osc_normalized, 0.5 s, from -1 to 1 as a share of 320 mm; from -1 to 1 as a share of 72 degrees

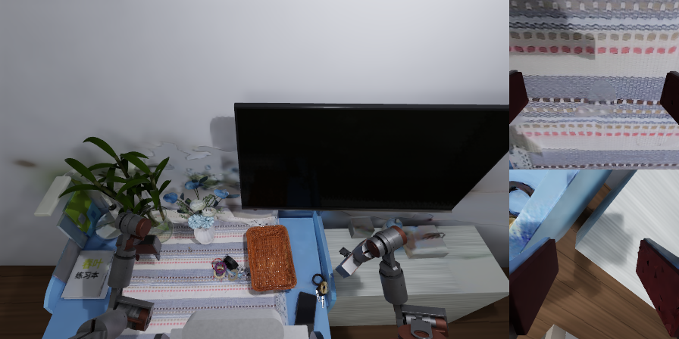R 392 -409 133, 23 2 -97, 62 -77 13, 48. L 463 432 86, -1 0 -100, -2 -100 0, 84. Camera -51 -37 1222, 67 -1 -75, -2 -100 -1

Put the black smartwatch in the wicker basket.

[0.040, 0.392, 0.010, 0.020, 0.016, 0.054, -0.07, 0.000, 0.000, 0.000, 0.000, 0.000, 0.000, -1.00]
